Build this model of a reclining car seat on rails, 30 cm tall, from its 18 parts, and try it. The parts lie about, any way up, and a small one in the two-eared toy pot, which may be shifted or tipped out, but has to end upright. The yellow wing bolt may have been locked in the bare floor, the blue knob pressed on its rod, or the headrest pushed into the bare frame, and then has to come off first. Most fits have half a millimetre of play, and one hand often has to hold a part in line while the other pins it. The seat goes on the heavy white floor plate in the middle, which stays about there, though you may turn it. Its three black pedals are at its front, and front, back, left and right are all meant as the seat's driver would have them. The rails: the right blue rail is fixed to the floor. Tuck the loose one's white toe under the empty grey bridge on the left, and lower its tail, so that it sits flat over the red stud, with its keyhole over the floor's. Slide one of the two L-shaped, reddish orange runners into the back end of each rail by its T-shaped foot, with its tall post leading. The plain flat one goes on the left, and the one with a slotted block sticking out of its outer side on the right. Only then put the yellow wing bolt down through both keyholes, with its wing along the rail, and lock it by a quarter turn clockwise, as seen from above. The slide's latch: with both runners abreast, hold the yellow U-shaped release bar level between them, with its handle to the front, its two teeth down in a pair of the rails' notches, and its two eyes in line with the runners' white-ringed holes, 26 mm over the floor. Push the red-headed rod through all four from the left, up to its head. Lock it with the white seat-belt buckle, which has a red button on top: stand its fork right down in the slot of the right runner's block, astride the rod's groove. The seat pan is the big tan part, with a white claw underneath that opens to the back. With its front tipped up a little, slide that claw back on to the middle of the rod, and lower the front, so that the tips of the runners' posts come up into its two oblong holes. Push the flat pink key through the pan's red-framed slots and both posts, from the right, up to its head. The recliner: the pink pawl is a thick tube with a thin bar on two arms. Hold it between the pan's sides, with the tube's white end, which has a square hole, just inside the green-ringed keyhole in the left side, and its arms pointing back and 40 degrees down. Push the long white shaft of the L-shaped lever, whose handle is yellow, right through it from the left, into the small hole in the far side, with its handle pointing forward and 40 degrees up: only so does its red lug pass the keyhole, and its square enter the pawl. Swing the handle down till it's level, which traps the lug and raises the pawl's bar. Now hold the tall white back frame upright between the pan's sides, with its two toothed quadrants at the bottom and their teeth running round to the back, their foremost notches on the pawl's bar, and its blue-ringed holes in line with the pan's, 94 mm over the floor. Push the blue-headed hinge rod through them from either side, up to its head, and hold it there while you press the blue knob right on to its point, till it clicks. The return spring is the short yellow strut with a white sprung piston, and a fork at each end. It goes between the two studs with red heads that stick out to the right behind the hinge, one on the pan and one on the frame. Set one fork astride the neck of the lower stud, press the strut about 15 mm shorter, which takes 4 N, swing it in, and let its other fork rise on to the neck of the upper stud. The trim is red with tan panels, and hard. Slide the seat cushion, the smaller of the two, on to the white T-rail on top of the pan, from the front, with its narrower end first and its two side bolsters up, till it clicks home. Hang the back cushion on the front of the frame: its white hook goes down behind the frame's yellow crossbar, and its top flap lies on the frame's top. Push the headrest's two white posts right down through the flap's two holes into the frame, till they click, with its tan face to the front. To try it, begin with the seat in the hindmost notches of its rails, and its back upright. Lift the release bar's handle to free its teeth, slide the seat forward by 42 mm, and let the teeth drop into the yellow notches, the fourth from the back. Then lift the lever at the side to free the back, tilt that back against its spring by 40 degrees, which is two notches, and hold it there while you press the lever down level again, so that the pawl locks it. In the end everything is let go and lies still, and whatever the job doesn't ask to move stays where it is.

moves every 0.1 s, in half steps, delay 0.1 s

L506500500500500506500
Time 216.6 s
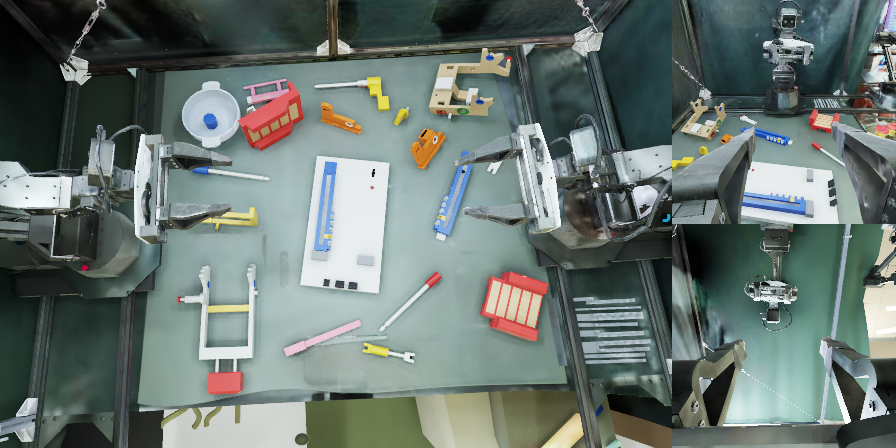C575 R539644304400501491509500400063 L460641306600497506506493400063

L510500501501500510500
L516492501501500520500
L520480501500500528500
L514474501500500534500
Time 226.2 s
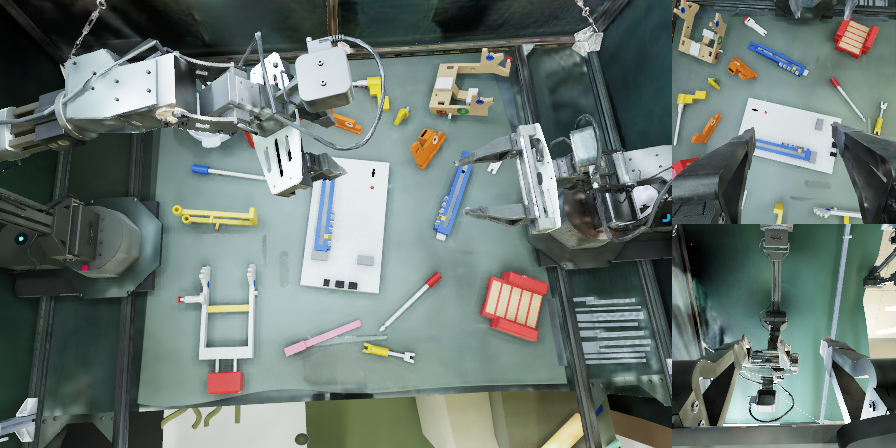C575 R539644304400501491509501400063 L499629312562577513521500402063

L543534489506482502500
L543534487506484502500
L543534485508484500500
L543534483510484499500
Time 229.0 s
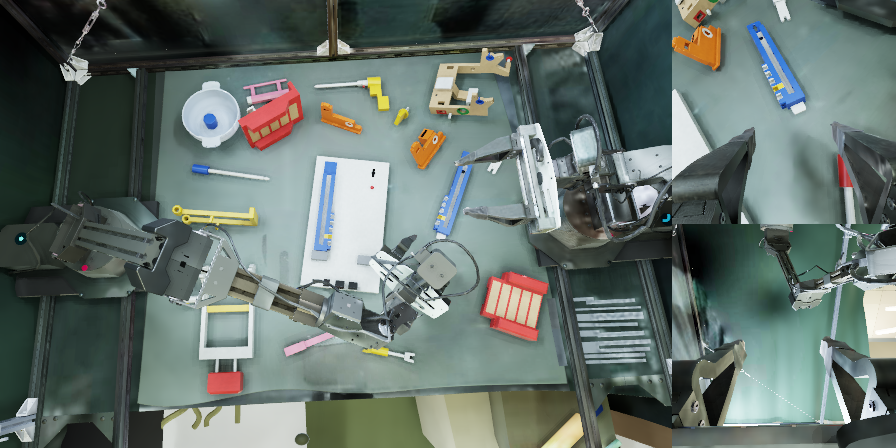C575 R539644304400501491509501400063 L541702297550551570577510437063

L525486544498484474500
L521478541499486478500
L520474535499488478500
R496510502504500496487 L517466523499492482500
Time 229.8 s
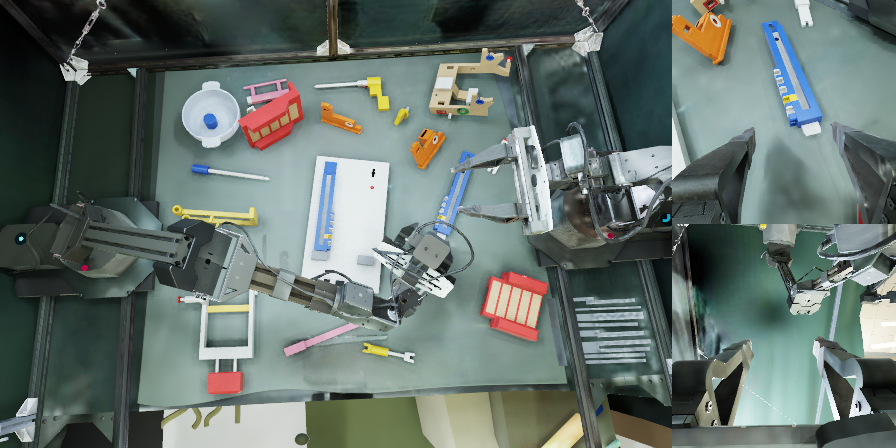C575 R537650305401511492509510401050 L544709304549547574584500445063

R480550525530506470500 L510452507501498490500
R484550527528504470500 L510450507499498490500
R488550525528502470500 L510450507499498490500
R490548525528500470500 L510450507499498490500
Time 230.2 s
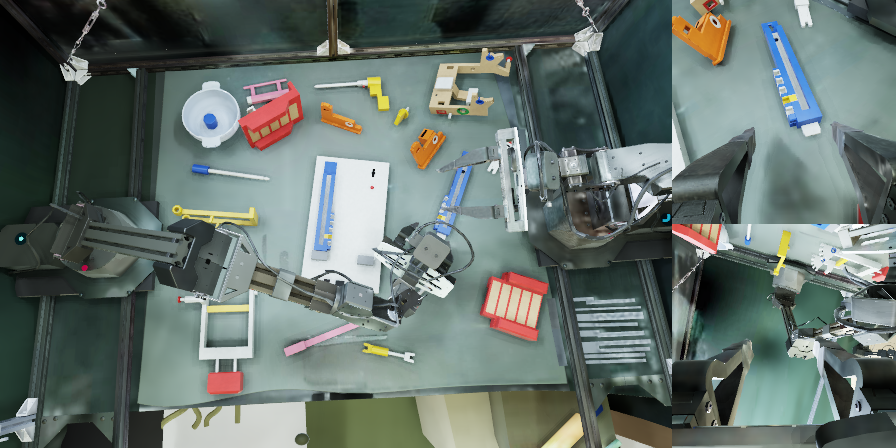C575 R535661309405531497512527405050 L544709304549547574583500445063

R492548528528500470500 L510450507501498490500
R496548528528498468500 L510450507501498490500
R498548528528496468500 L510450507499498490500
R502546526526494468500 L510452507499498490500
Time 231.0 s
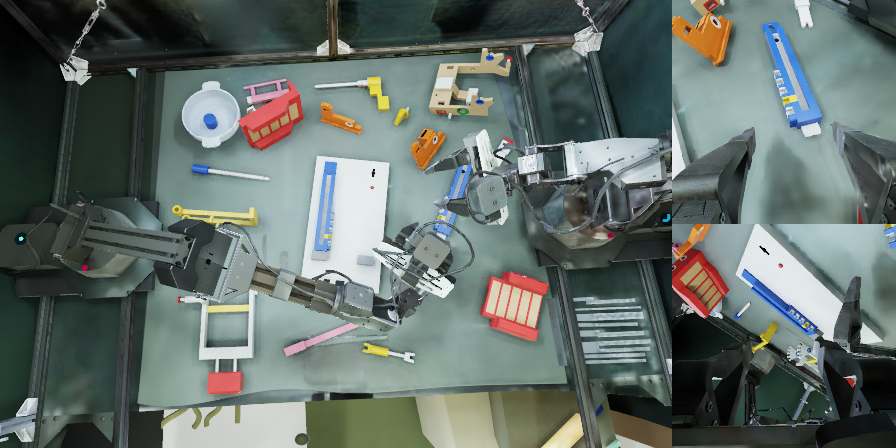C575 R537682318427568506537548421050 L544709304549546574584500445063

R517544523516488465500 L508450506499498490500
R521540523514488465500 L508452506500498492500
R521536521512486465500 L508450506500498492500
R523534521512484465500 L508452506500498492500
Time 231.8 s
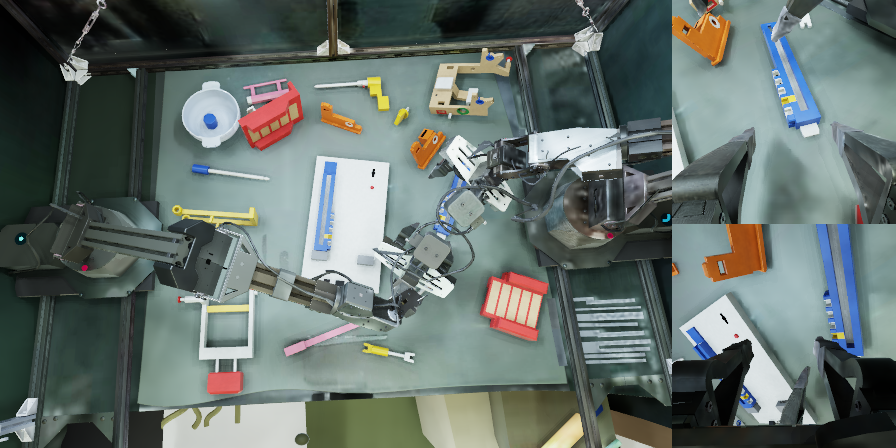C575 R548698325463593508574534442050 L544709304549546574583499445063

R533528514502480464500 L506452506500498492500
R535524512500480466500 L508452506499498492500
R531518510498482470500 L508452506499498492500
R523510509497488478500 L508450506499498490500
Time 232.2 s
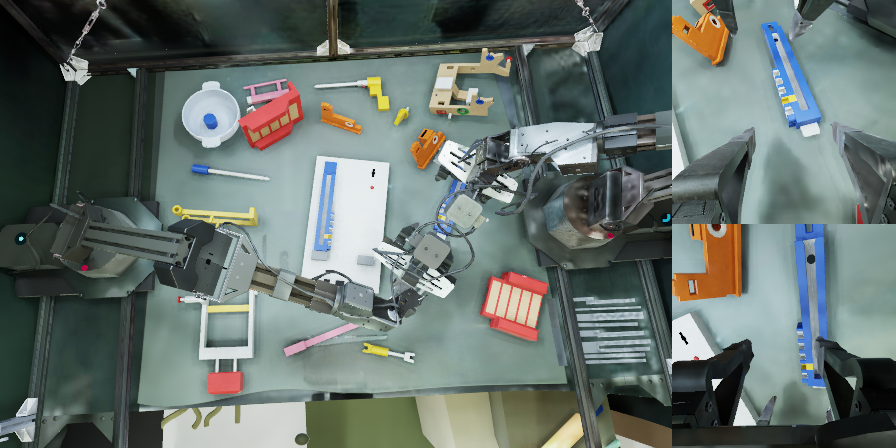C575 R554704327483598505587517454050 L544709304549547574584499445063

R520506507497490482500 L508450506501498490500
R518504505497490486500 L508450504500498492500
R514502505497490488500 L508450506500498492500
R514502505497492488500 L508452506500498492500
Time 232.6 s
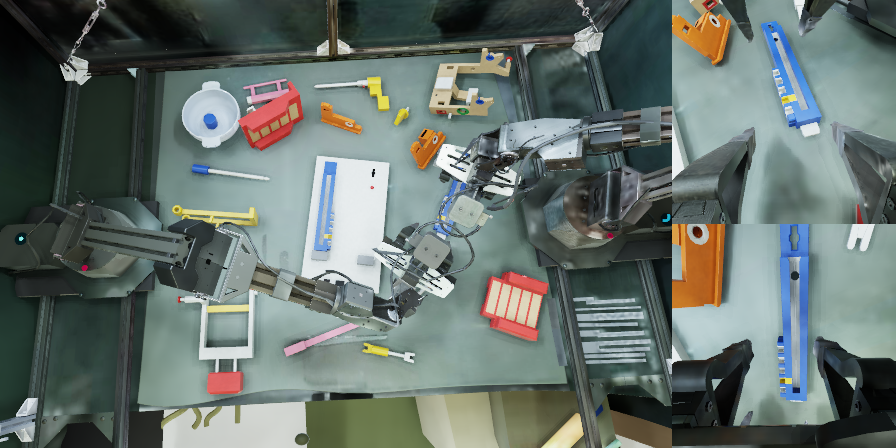C575 R558706327494600503592507460050 L544709304549547574584499445063

R510500505497494490500 L508450506501498490500
R512500503497494490500 L508452506501498490500
R514500503497494490500 L507450508500498492500
R510498503497496492500 L508452506500498492500
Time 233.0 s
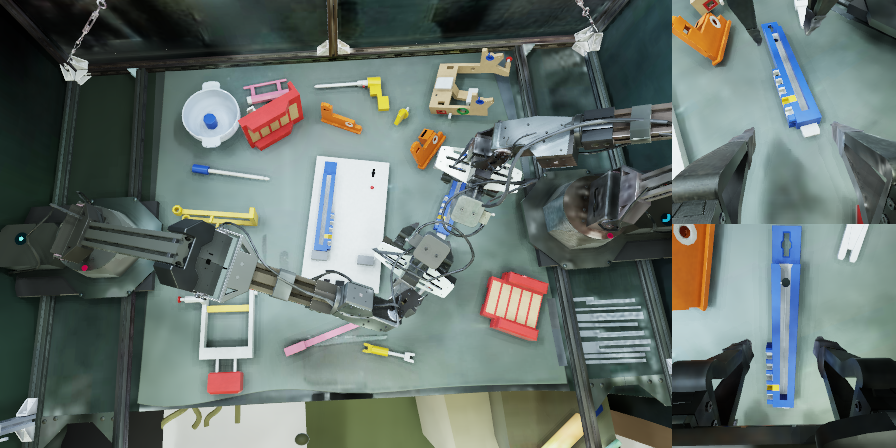C575 R561707328501600501594500465050 L544709304549546574584499445063

R504496502 L508450506500498492500
R500494502 L508452506500498492500
R498494502 L508452506500498492500
R498494502 L508452504499498492500
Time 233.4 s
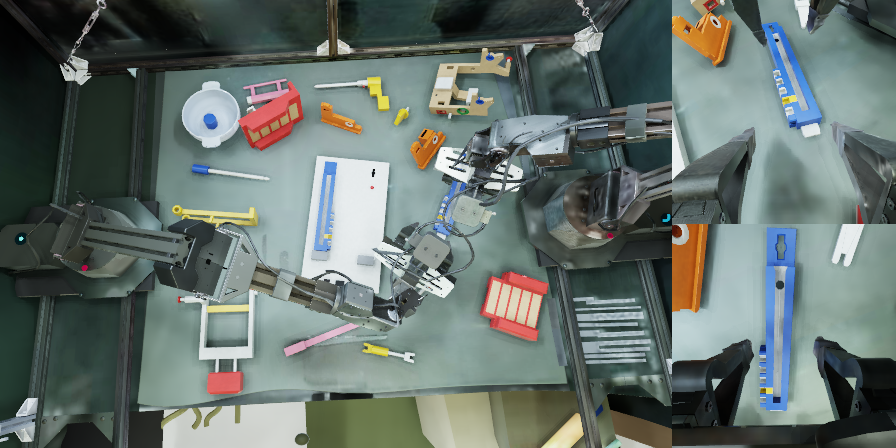C575 R561708328503600500594497466050 L544709304549546574584499445063

R498494502 L508452504500498492500
R498494502 L508452506501498490500
R498494502 L508452506500500492500
R498494502 L510452505500500492500
R498494502 L508452506500498492500
R498494502 L508452506500498492500
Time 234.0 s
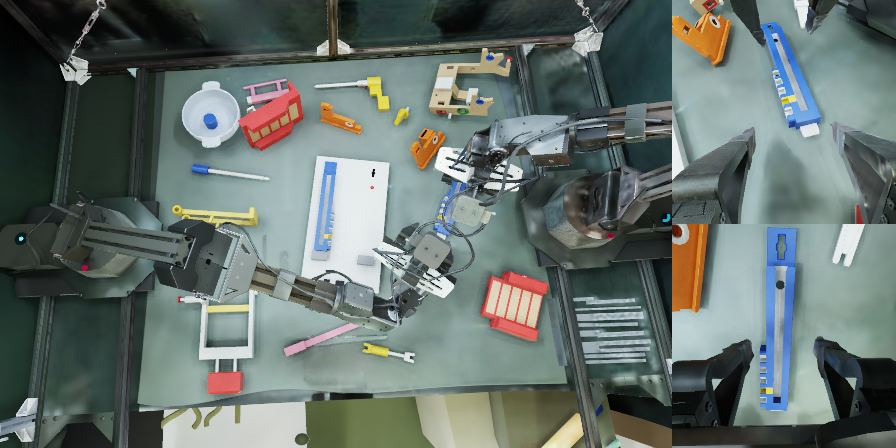C575 R561708328503600500594497466050 L544709304549546574584499445063

R500494502 L506452506500498492500
R500494502 L508452506500498492500
R500494502 L508452506500498492500
R500500500 L500500500500500500500
hold
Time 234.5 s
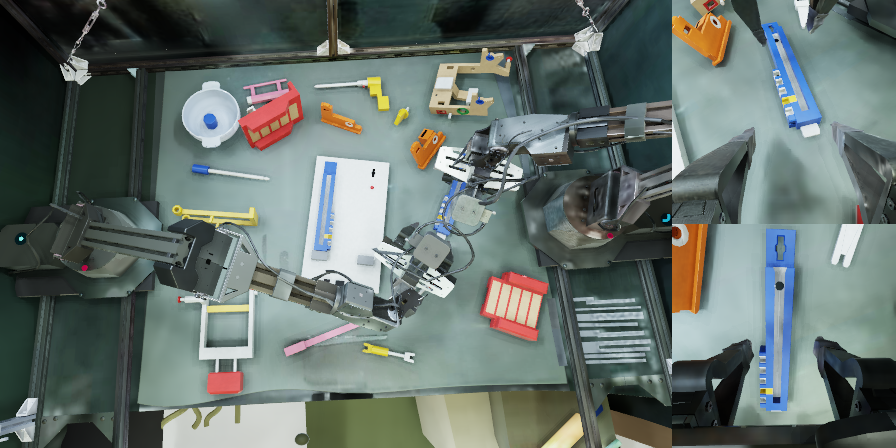C575 R561707328504600500594497466050 L544711304548547574584500445063

L502484500
L506464502500498494500
L508460502500498492500
L508458502500498492500
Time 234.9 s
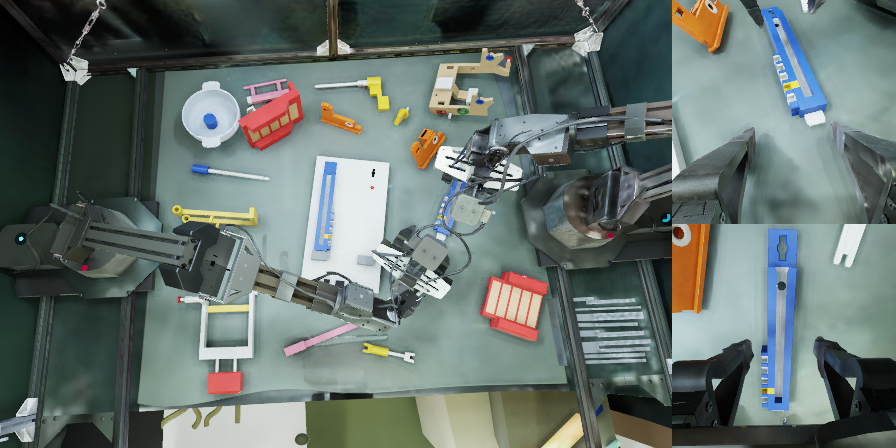C575 R561707328503600500594497465050 L543714304547548574584502445063

L508458504500498492500
L508458504500500494500
L508454504500500492500
L508456504500498492500
L508456502500498492500
L506458504500498494500
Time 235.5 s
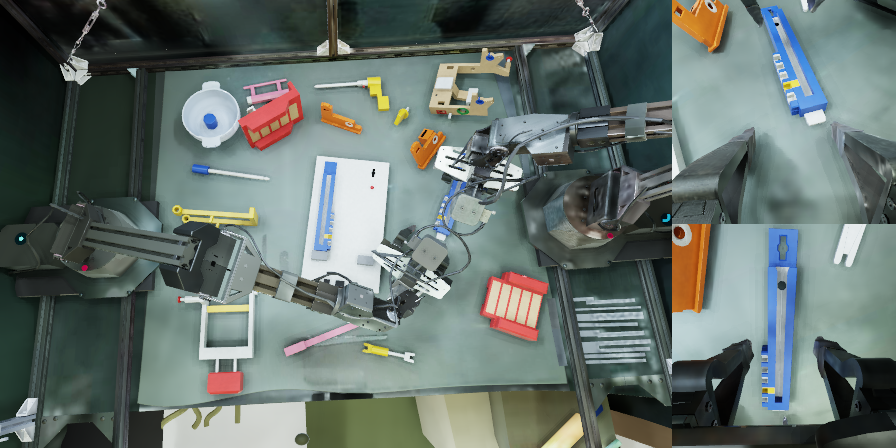C575 R561707328503600500594498465050 L543714304547548574584502445063

L508456504500498492500
L508456504499498492500
L508456502499500492500
L508456502500498492500
L508456502500498492500
L506456502500498494500
L508456504500500492500
L508458504499498492500
L508456504499498492500
L506456502500498494500
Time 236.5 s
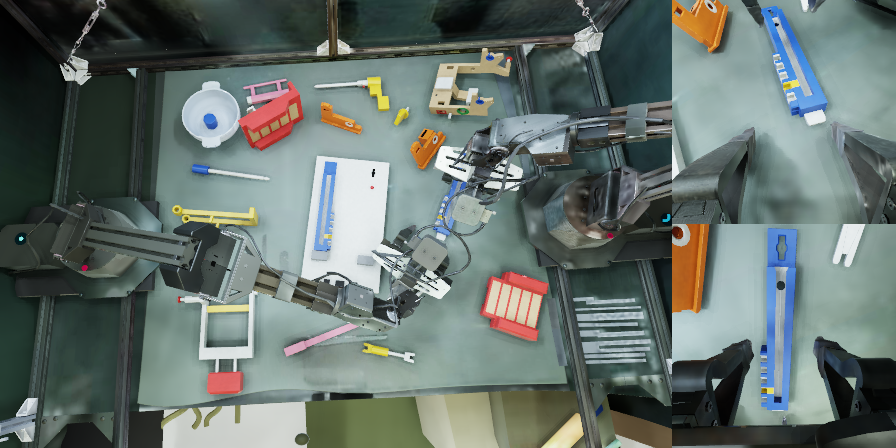C575 R561707328503600500594498465050 L543714304548548574583502445063

L506456502500498494500
L506458502499498492500
L508458504500498492500
L508458504500498492500
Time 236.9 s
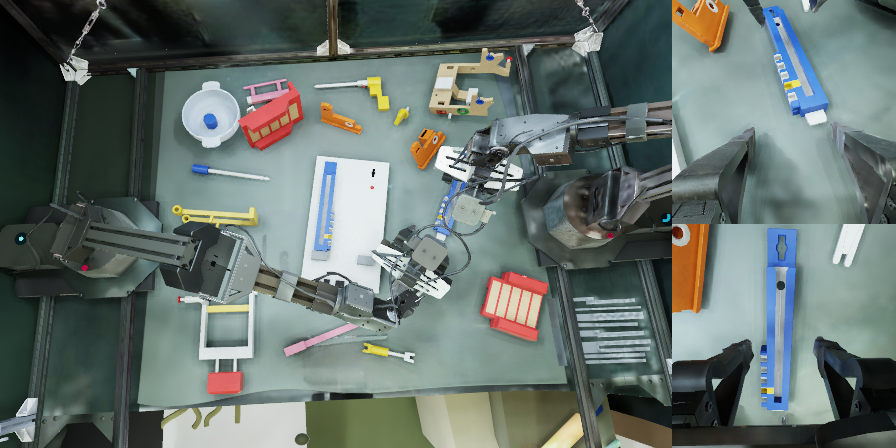C575 R561707328503600500594498465050 L543714304547548574584502445063

L508456502500500492500
L508456504500500492500
L508456504500500494500
L508454504498500494500
L506456504498498494500
L506454504499498492500
L508454502500498492500
L508454502499498492500
L508454504499498492500
L506456502500498494500
L506454502499498492500
L508454502499500492500
L508456502500500494500
L506454502500498494500
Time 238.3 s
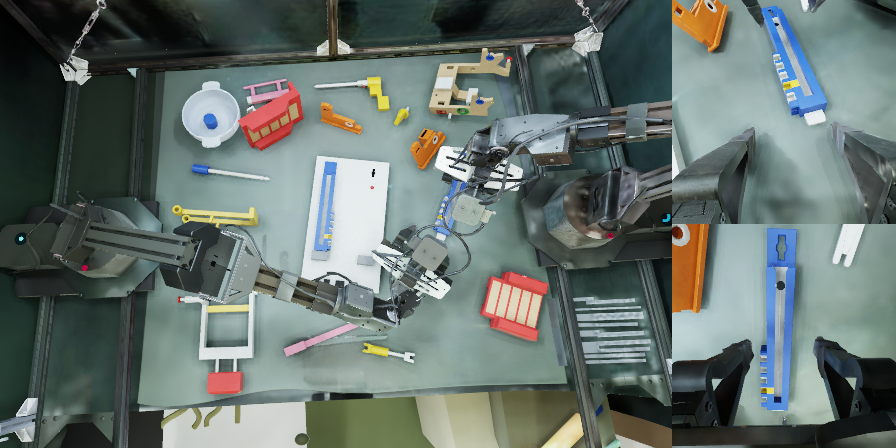C575 R561707328503600500594497465050 L543714304548548574583502445063

L506454502499498492500
L508456504500498492500
L508456504500498492500
L500500500500500500500
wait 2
L498496502
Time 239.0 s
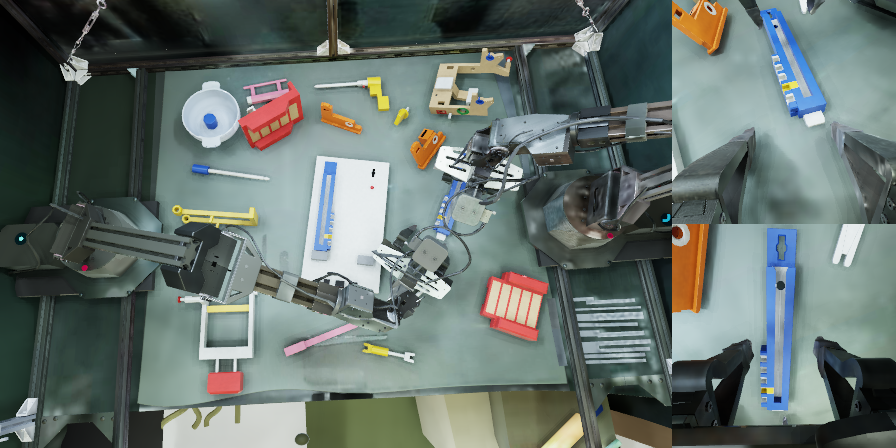C575 R561707328503600500594497465050 L544714304548546574583502445063

L498496502
L496496504
L496496502
L496496502
L498494502
L498496504
L496496502
L498496502
L496496502
L498496502
L498496502
L498496502
L498494500
L496496502
L496496502
L496496502
L496496502
L496496502
L496496502
L496496502
L496496502
L496496502
L496496502
L496496502
L496496502
L496494502
L496496502
L496496502
L496496502
L496496502
L496496502
L496496502
L496496502
L496496502
L496496504
L496496502
L498484502
L500472504498498498500
L504448506496496494500
L505426508497496490500
L507416508497496488500
L509406511497496486500
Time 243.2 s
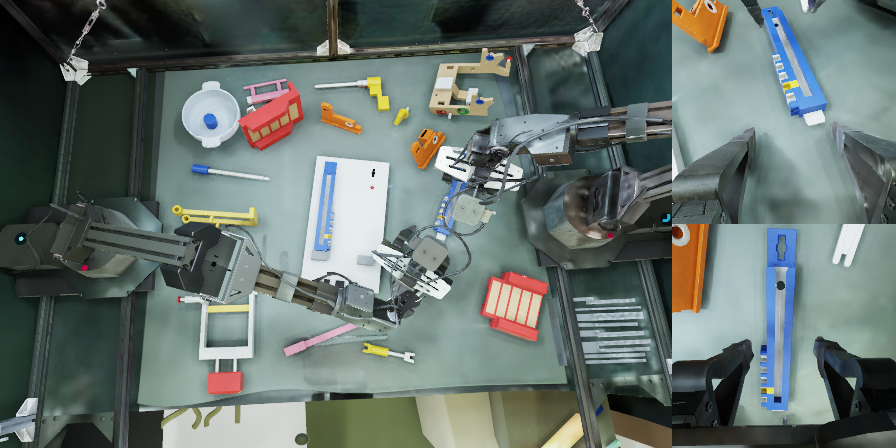C575 R561707328503600500594497465050 L543714304548548574584501445063

L509412509499496486500
L507422508499498488500
L507430508499498490500
L507432508499498490500
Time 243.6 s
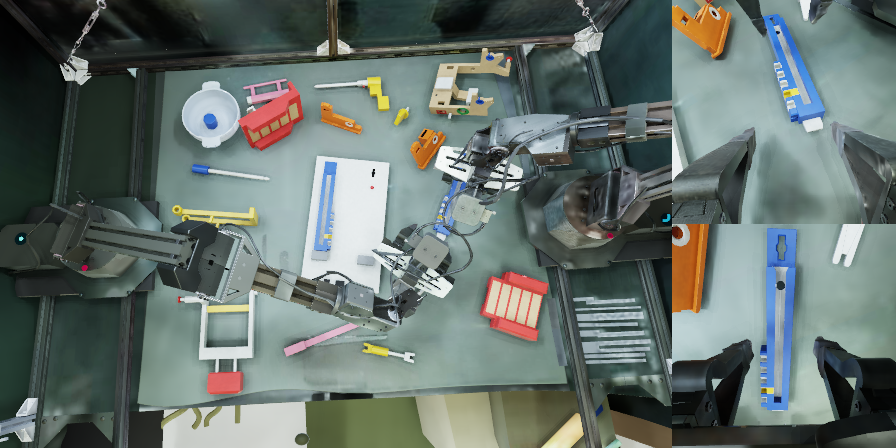C575 R561707328503600500594497465050 L543711304548547574584500446063

L507432508501498490500
L509432509501498490500
L508430506501498490500
L509430509499498488500
L510432507499498488500
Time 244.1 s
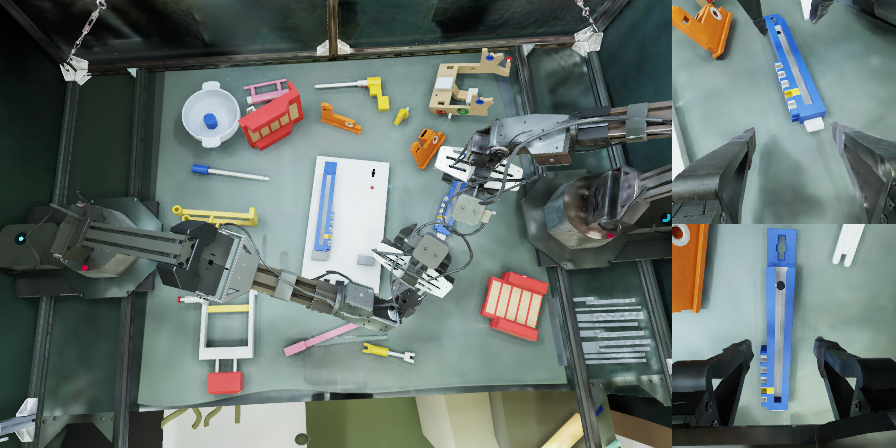C575 R561707328503600500594497465050 L543711304547548574584500446063

L510432507499498488500
L509432509499498488500
L510432507501498490500
L510432507501498490500
L507432508499498488500
L510432507499498488500
L510434507499498490500
L510432507499498488500
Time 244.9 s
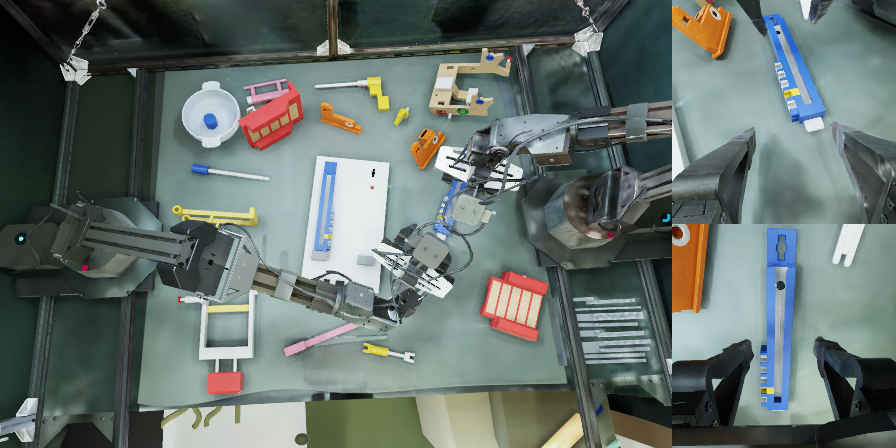C575 R561707328503600500594497465050 L543712304547548574584501446063

L500500500500500500500
hold
L500492500
L504472502
L504474502
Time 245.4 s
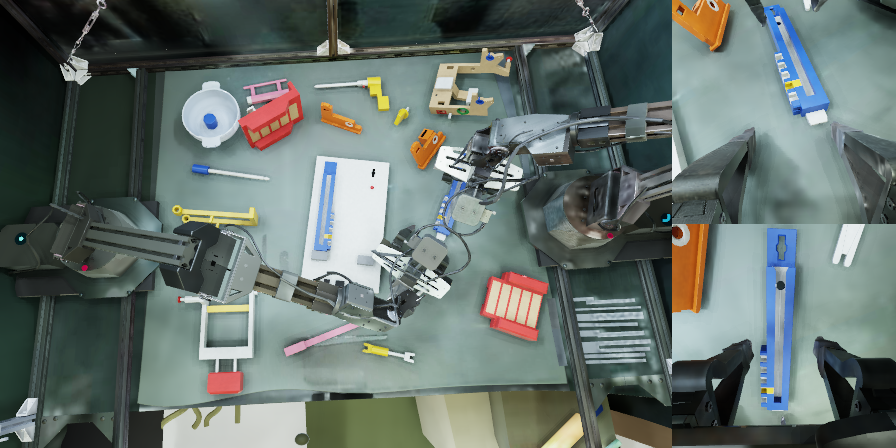C575 R561707328503600500594497465050 L543714304547548574584502446063

L502464504
L500456502
L496436504
L492416503
L490396505498498494500
L494376502499498490500
L492368501499498490500
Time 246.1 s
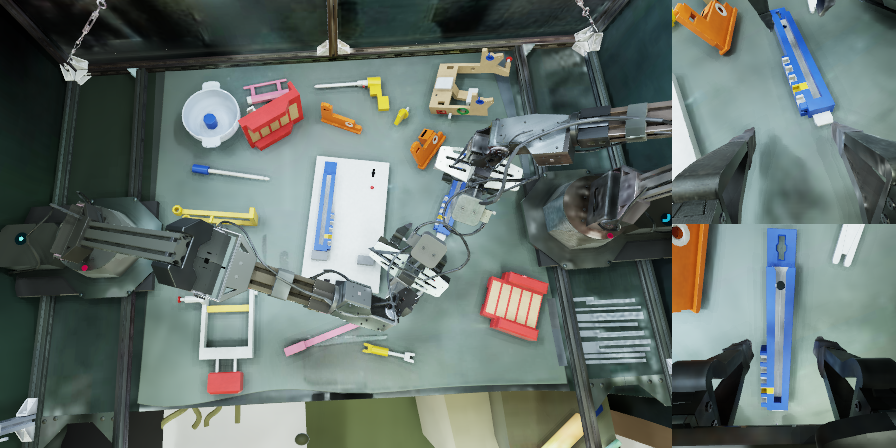C575 R561707328503600500594497465050 L540709305545550574584504446063

L488368497499500492500
L482364497496502496500
L474358492494504500500
L465352488490508501500
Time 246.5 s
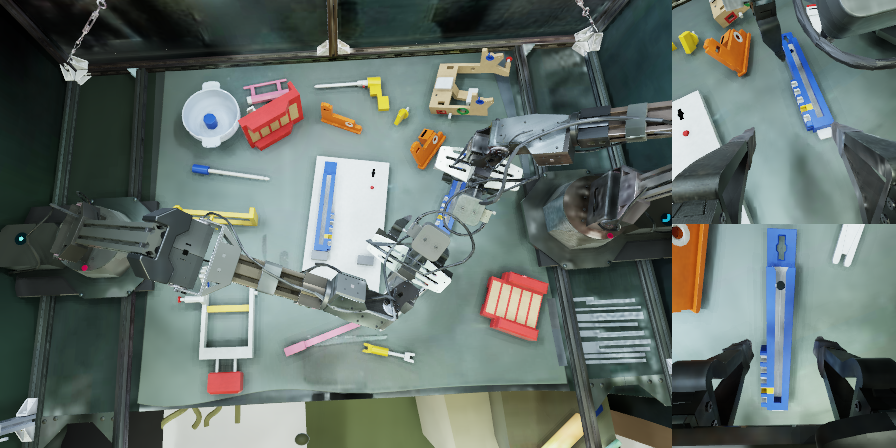C575 R561707328503600500594497465050 L537695305544552573583506445063

L457350487488510503500
L451350487486512505500
L447354487486514505500
L441362484486516505500
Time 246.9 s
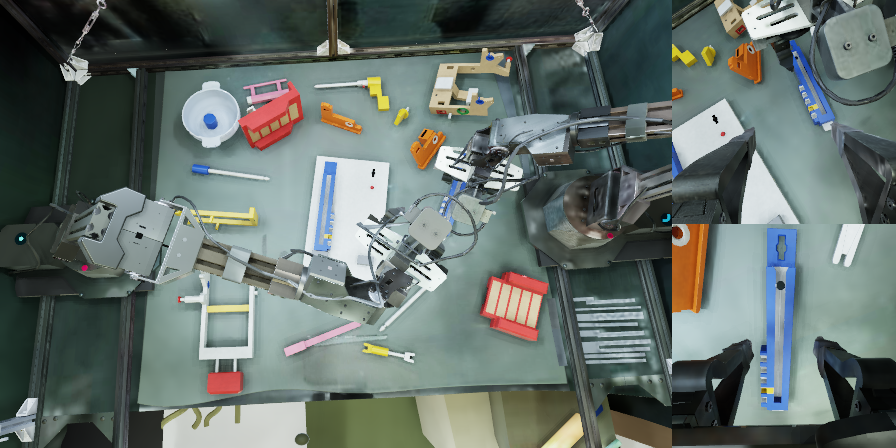C575 R561707328503600500594497465050 L530678303545561566578509439063

L435364484486516503500
L431370484486518503500
L427374485486520503500
L425380483486522503500
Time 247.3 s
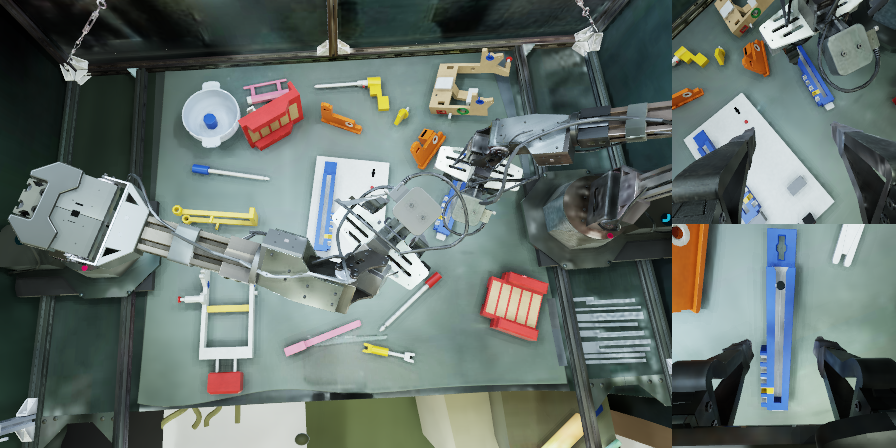C575 R561707328503600500594497465050 L520662300546569555570509429063

L421386483486524501500
L417390483486526499500
L415394483486528499500
L411402480486528499500
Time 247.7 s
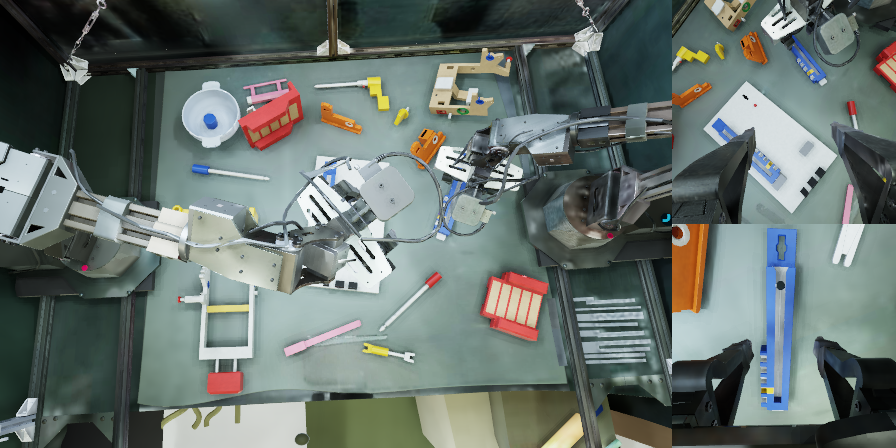C575 R561707328503600500594497465050 L508647296551575542557506418063

L409406480488530499500
L409414484488530497500
L409418482488530495500
L427436487492524494500
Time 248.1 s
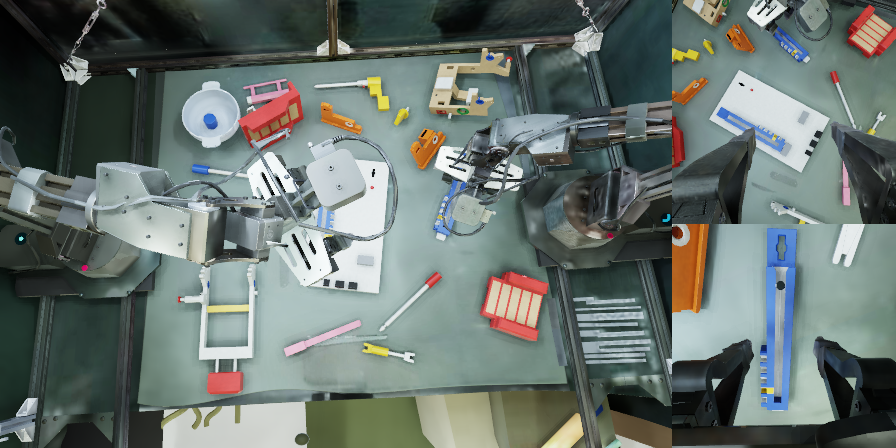C575 R561707328503600500594497465050 L494635293556579526540502409063

L442450492494516496500
L464470496496508496500
L478478499498504496500
L486482501
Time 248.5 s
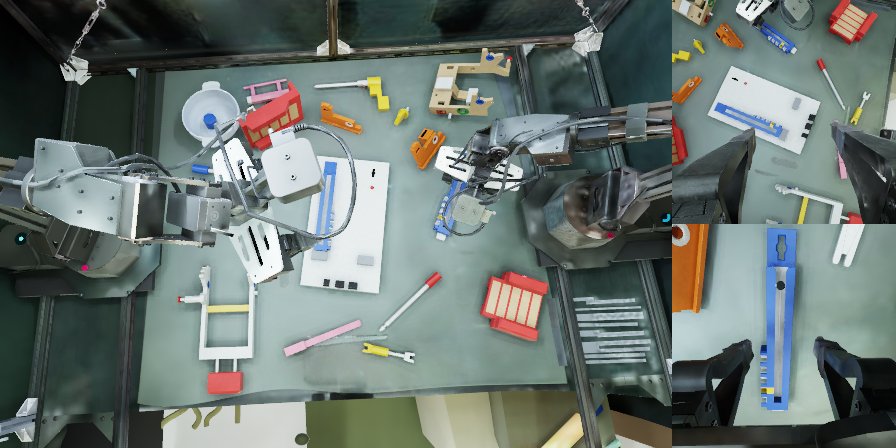C575 R561707328503600500594497465050 L488631291558579521535499406063

L488484503
L490484503
L490482503
L490482501
L490484503
L490484501
L490484501
L490482503
L490482501
L490484501
L490484503
L490484503
L490484503
R498510502 L490484503
R498518502 L490484501
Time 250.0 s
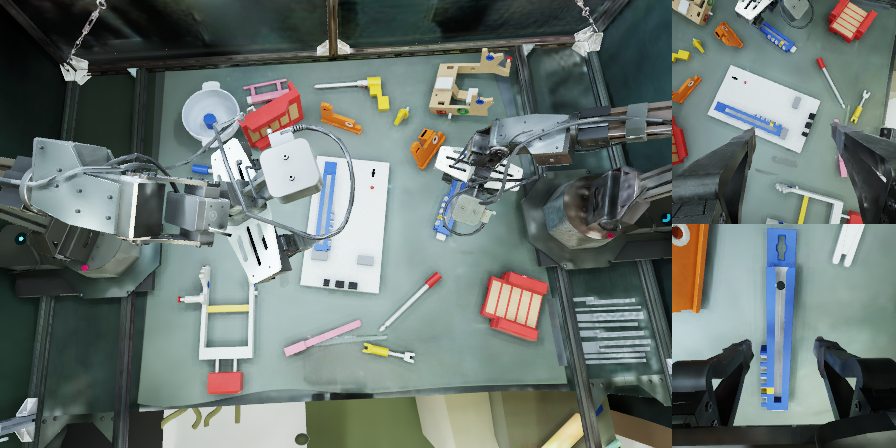C575 R561707328502600500594498465050 L488631291558579520534499406063

R498526502 L490482503
R502530502 L490484503
R502528502 L492486503
R504524500 L494488502
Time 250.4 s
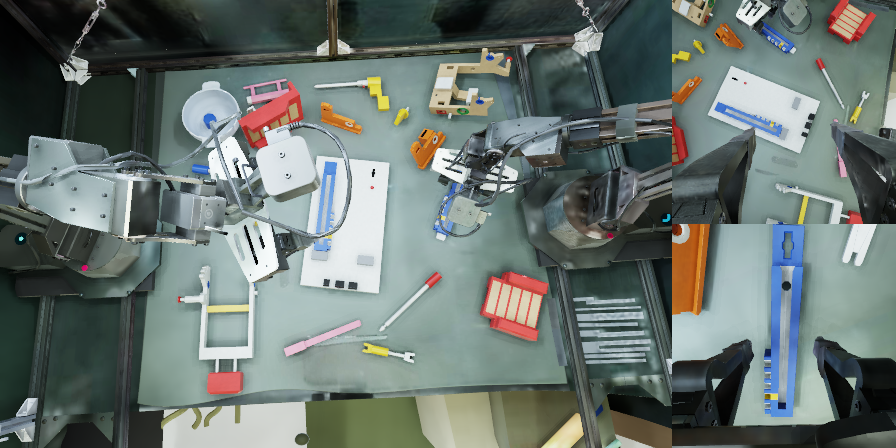C575 R560711328502600500594499465050 L487630291559578520534499406063

R504520500 L494490502
R506522500 L494490502
R508520500 L494490502
R508518500 L494490500
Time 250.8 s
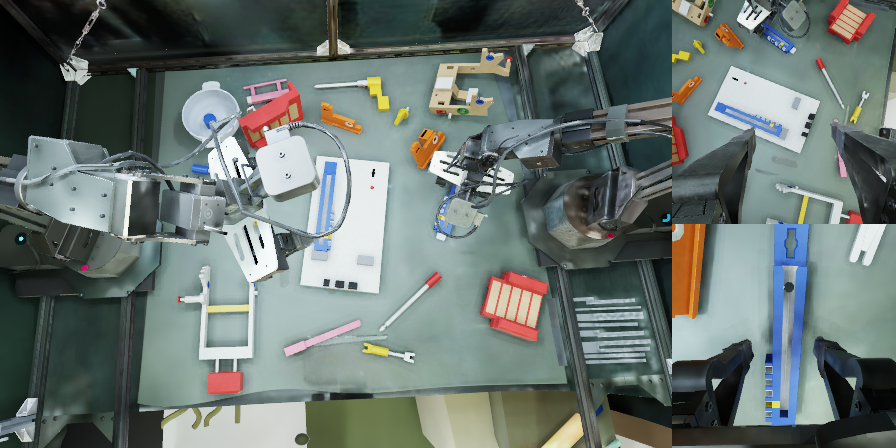C575 R559714328501600500594499465050 L487630291559578520534499406063

R506516500 L492490501
R506512500 L494490502
R508508500 L494488502
R510508499 L494490502
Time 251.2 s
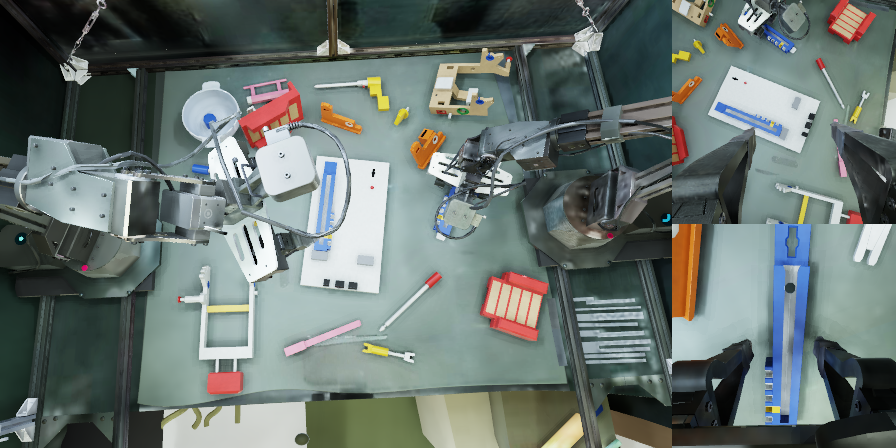C575 R559715328501600500594499465050 L487630291559578520534499406063

R510508499 L494488502
R510506501 L494490500
R508506500 L494490502
R506506500 L496494500
R508506500 L498496502
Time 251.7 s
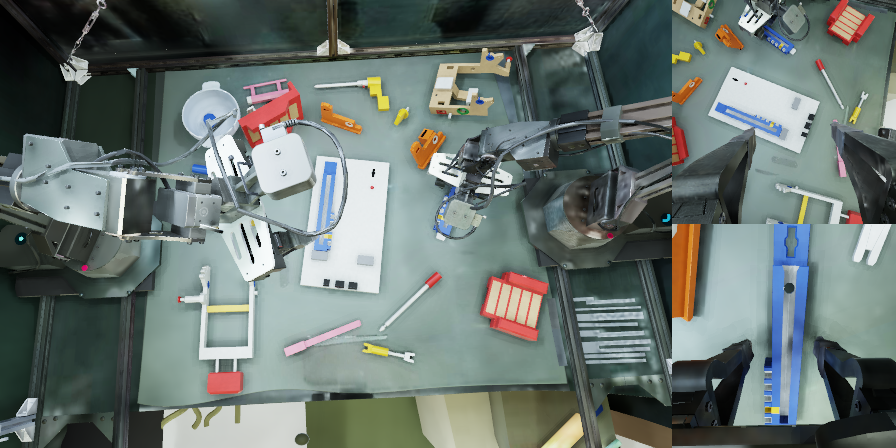C575 R560715328502600500594499465050 L487629292559578520534498406063

R508506500
R506504500
R508506500
R508506500 L498496500
R506506500
R508506500
R506506500
R508506500
R508506500
R508506500
R506504500
R508506499
R506504498
R504504500
R504504500
R504504500
R504504500
R504504500
R504504500
R504504500
R504504500
R504504500
R504504500
R504502500
R504502500
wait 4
R502502500500498498460
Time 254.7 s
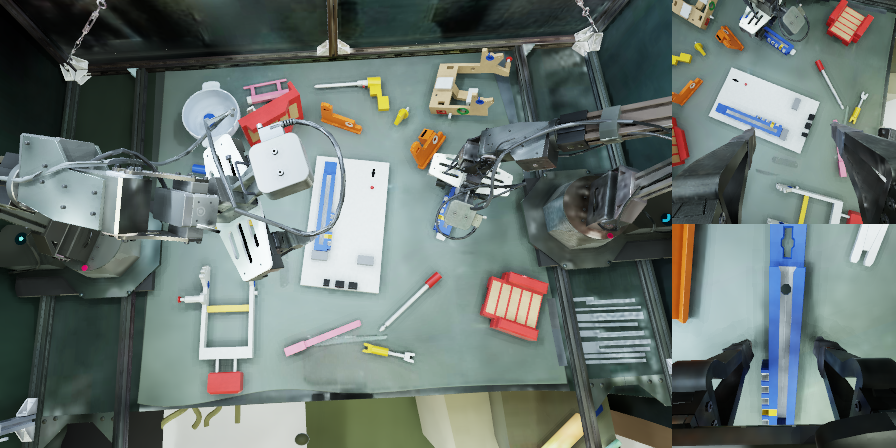C575 R560716328503600500594498465050 L487629292560578520534498406063

R502502500500498498460
R500500500500498500463
R498500502500498500474
R500500500500500500474
